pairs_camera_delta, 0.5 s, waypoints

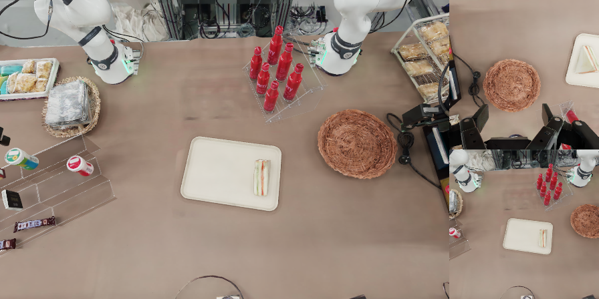R 452 -52 556, 7 27 96, -100 -1 7, 75. Camera 950, -4 -37 -93

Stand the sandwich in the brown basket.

position x=-190 y=+31 z=+120 rotation rx=-4.0 ry=+6.2 rz=+1.8
